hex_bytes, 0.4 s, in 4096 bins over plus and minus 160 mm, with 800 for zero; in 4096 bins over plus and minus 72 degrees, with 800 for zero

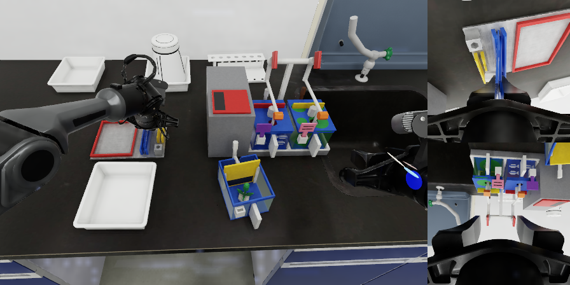R 278 326 259, -6 54 84, -100 3 -9, 51. L -175 506 503, -20 85 49, -97 -23 0, 4. Camera 604, 2 75 66, 100 -3 0

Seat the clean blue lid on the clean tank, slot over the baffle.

768B118A47126FC5078DA7E87E059B8BC7F7844FFF
